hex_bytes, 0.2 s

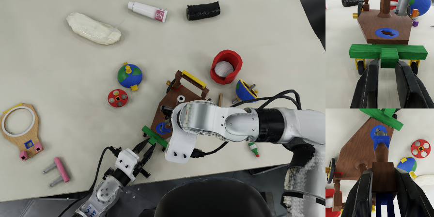R 26 535 187, -25 92 29, -95 -30 13, 22. L -34 651 155, 61 11 78, 79 -2 -61, 18. Camera 686, 0 93 37, 100 0 0

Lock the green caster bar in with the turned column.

81583882D86C7F073AFFF800800800800800800FFF
